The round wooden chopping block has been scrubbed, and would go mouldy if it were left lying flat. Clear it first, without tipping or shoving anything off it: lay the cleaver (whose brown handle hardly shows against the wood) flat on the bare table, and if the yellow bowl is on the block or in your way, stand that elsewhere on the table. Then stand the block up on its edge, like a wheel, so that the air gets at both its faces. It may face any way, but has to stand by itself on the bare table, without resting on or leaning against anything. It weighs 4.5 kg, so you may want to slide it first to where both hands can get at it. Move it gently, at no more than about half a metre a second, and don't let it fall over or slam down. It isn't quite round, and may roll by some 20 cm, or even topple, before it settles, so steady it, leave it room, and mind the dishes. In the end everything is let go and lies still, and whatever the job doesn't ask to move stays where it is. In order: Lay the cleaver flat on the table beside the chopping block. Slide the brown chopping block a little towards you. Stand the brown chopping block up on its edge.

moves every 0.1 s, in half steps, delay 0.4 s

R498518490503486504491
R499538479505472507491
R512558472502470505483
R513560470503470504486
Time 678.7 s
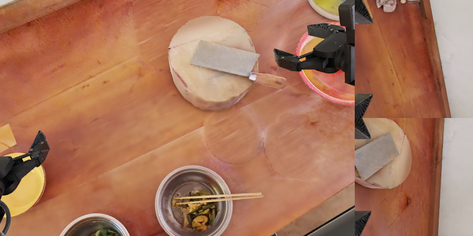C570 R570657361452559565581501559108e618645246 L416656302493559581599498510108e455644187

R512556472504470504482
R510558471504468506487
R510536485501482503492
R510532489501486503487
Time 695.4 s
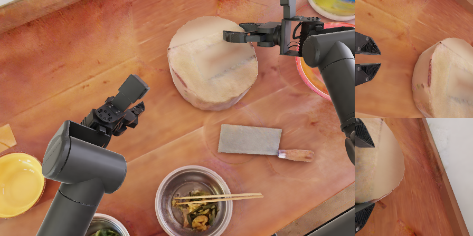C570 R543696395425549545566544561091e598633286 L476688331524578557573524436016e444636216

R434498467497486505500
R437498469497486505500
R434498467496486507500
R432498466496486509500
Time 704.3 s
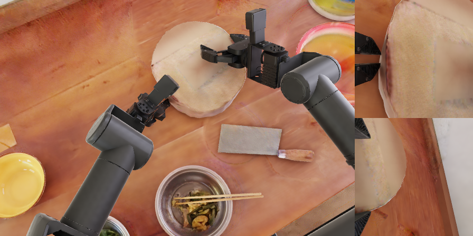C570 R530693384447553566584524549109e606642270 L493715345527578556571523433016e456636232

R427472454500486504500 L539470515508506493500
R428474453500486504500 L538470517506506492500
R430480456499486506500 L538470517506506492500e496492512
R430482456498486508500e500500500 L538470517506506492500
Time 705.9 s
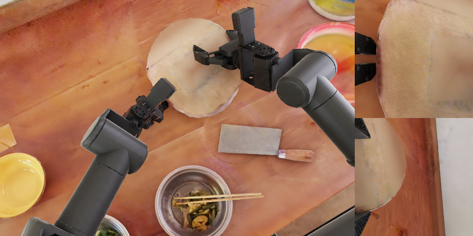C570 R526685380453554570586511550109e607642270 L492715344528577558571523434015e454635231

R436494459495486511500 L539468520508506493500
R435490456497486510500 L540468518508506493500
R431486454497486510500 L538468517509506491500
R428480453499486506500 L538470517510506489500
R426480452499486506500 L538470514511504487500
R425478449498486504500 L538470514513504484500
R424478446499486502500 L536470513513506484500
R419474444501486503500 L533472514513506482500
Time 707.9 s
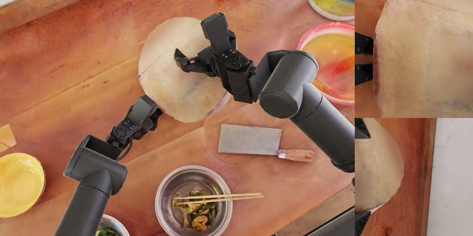C570 R513670371460552576586492550109e601642271 L490717342544559568575517437015e453639223

R441512444493486501500e491500504 L523468516510502489500
R445514445493486501500e493498505 L523468516510504489500
R446516446493486501500 L523468516512504490500
R448518447491488500500 L521468517512502490500
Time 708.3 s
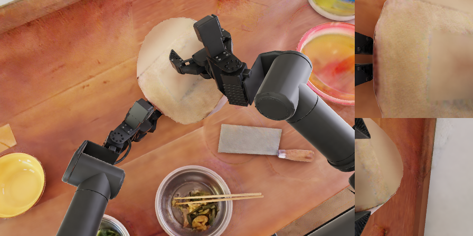C570 R511669369462552577586489550109e600642272 L490717342546555570576517437016e454640223

R452520449490488502500 L522468518508502493500
R455522451489486504500 L522468518507502495500
R456522454489486504500 L522468518507504495500
R456522454489488504500 L522468518507504495500
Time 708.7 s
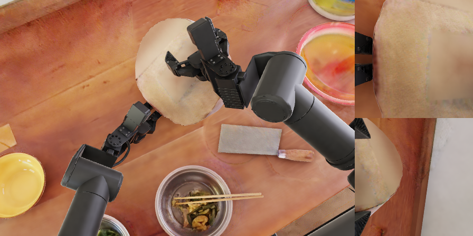C570 R509667368464551578586486549109e599642273 L490717342548551571577515438016e455640223

R458524454489488504500 L522468518507502495500
R458524454489488504500 L524468519507502495500
R458524454489486504500 L524468519507502495500
R458522454489486504500 L522468518507504495500
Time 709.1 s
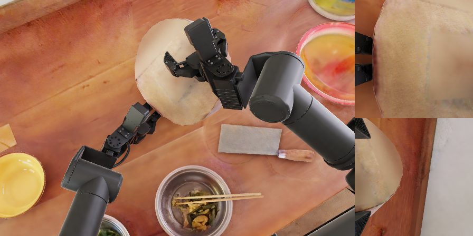C570 R508667368464551578586485550109e598642273 L490717342548551571577515438016e455640223

R458522454489488504500 L522468518507504495500
R455520451491488504500 L522468518507502495500
R452518449492488503500 L522468518508502493500
R448514447493488501500 L521468517511502492500
R446514446494488499500 L519468516512502490500
R444512443495488497500e486498506 L515470514510502489500
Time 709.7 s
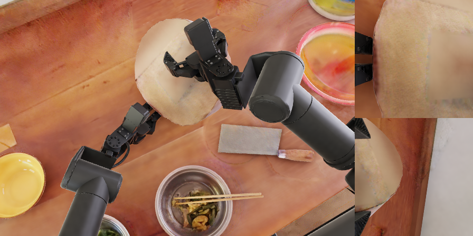C570 R508667368464551578586486550109e598642273 L490717342548551571577515438016e455640223

R442510442496488496500e483496507 L512472513510502489500
R442510442495488497500 L509474513512502490500
R444512443492488498500 L507474513512502490500
R444512443491488500500 L504476511509500491500
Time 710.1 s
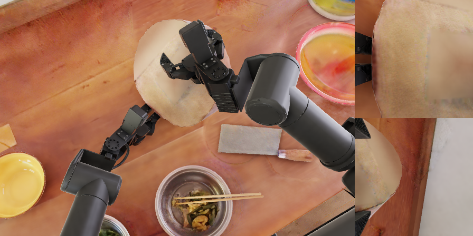C570 R504665365465550579585482549109e595642273 L490718341550547573577514438016e457641223

R446514446491490500500 L503476513509500491500
R453518450491490500500e489496508 L503476513508500493500
R458520454492490498500e496494512 L502478514507500495500
R465524458493490496500 L500476513509500496500
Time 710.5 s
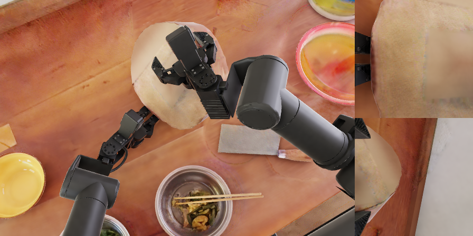C570 R500663361466550580585480549109e593641274 L489718340552543574578512438016e458641224

R467524459492490498500 L500478513509500496500
R470524461491490500500 L500478513506500496500
R470526461492492498500 L500478513506500496500
R469524460492492498500e497494510 L496478512507500495500
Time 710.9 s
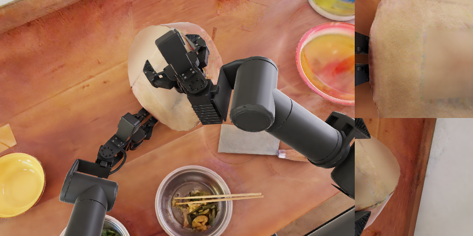C570 R497661359466550580585479549109e590641276 L489718339553541575578512438016e459641225

R470526461492490498500e501494512 L498480513506500496500
R476528468492490498500 L501480516
R485530472492492498500 L504478515
R485530472492492498500 L504478515
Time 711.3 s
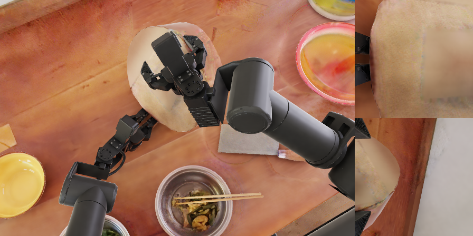C570 R494660357466549580585479549109e590640276 L488718338554539575578511438016e460641226

R486530470492492498500 L504478515
R484530470492492498500 L504480515
R484530470492492498500 L504480515
R484530470492492498500 L504482515
R484530470492492498500 L503482513
R484530470492492498500 L503484513
R484530470492492498500 L504484511
R484530470492492498500 L504484511
R480528468492492498500 L501488507
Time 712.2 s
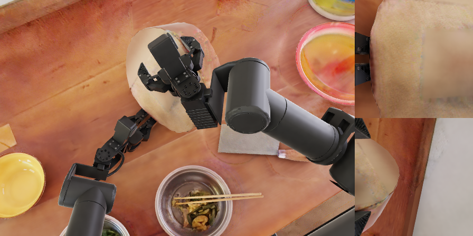C570 R494660357466549580584479549109e590640278 L487718338554539575578511438015e461641226

R479526467492492498500 L499492502502500496500
R473522464492492498500 L494498495
R468520462492492498500 L490502488
R470522462494492499500e497494510 L493504492
R472522466494492499500e502492514 L492508489497500501500
R479524471493492496500 L491510487e487500489
R481524470493494496500 L490512484
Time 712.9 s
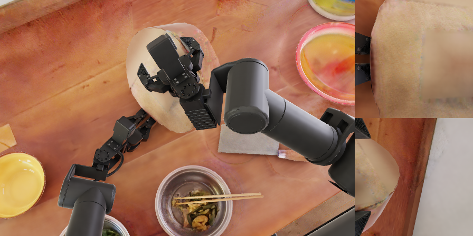C570 R492660355466549580584478549109e589639278 L487718338554537575578511438015e461641226

R479522470494494499500 L489516481496500503500
R479522470494492499500e503494508 L488516483
R479522470492492498500e502492510 L490516484
R480524472492494498500 L491516482
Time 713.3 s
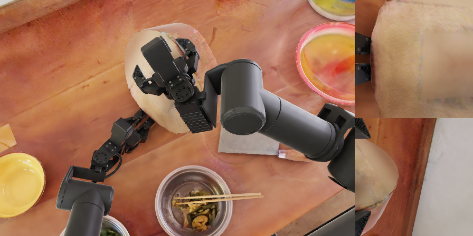C570 R491659354466549580584478549109e588638280 L486718337554537575578511439015e460641226

R484524474494494499500 L490516484
R484524474494494499500 L494518486
R486526475495494497500 L496518487
R487526476493494496500 L494518486
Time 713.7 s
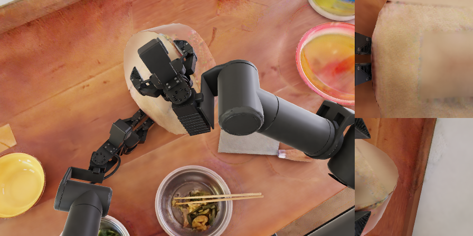C570 R489659353466550580584478549109e588637281 L485717337554537575578511439015e459641225

R489526477492494498500 L496518487
R489526477492494498500 L496516487
R489526477492494498500 L496516487
R489526477492494498500 L496516489
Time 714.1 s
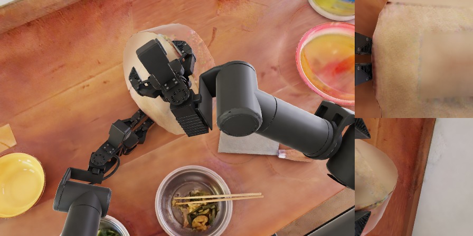C570 R489659353466549580584478549109e587637281 L484717336554537575578511439015e459641225

R491526478492494498500 L498514490
R491526478494494499500 L498514490
R491526478494494499500 L498512490
R493526479493494496500 L499510493
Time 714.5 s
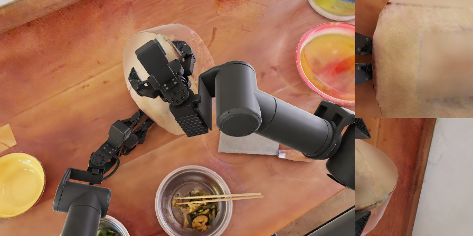C570 R489659353466549580584478549109e587637281 L484717336554537576578511439015e459641225

R491524478493494496500 L496510491
R485520477494494499500 L495508493
R481520475494496499500 L485504486
R482518473494496499500 L477502479
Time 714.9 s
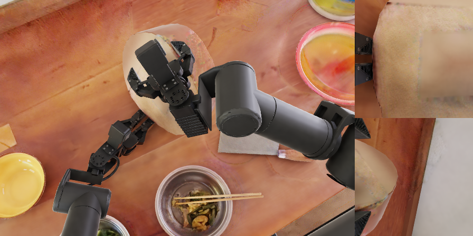C570 R488659352465549580584479550109e587637281 L484718335554538575578511439015e458641224

R483518476495496497500e499492511 L456490471
R487518478495496497500e502490514 L445478468
R490520484496496498500 L457484479
R496520487 L478466491
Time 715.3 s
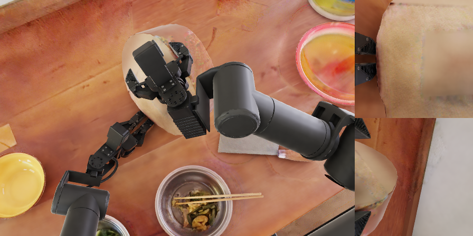C570 R486658351465549579584480550109e586637281 L482718333554538575578510439015e456641222

R497522487 L487442496
R496522487496498496500 L479436496
R496522487496498496500e503490513 L498436504500502500500
R497522487495498497500e507488517 L512432508
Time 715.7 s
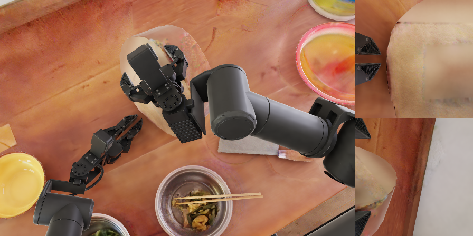C570 R484658349464550579584481551109e585636282 L474714329554539575578510438015e449639214

R500520491497496496500 L515428514501504498500
R504522493497498496500 L521434517496516494528
R504522493496498496500 L525438521494526490528
R502522492496498496500 L512452521499516493521
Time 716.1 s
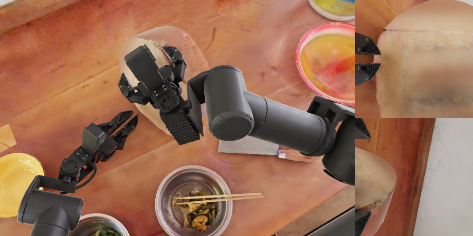C570 R482658348464550579584481551109e585635283 L473701330554539574578510438015e441635209

R502522492 L513468520498514495533e507498530
R502522492e508492511 L520474514495518493528
R502522492e509490513 L517464524497516492520
R504522493 L508474520498510495508
